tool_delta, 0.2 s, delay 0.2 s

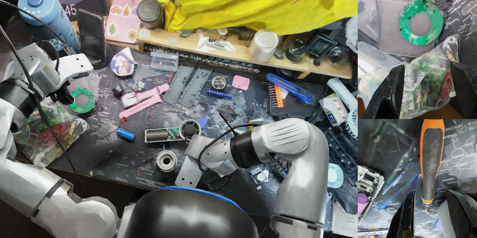R 54 705 93, 4 100 7, -90 0 44, 30. L -284 617 232, -9 100 1, 56 6 -82, 44. Camera 737, 0 96 26, 100 0 0

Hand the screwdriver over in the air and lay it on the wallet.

R500499511500500500500 L500500500500500500500
